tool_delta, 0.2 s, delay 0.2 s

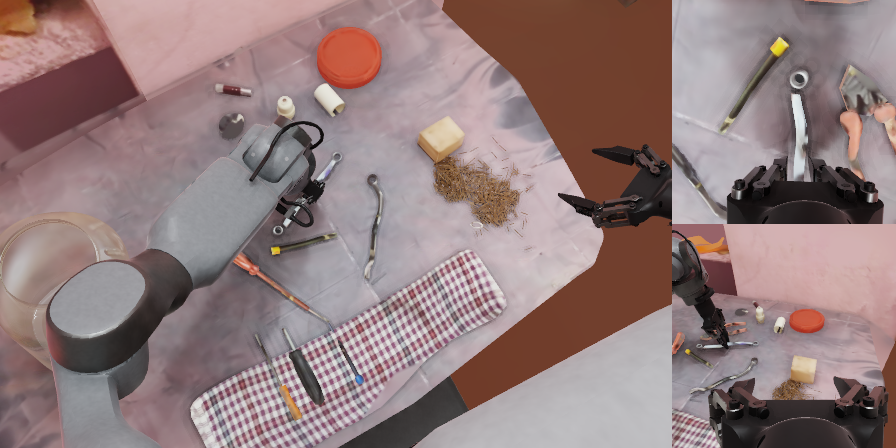R 348 853 372, -64 56 53, 64 1 77, 89. L -49 1098 440, 14 98 17, -79 0 61, 25. Camera 1110, 0 95 33, 100 0 0

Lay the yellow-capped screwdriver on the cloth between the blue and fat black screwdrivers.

L501500489500501500502
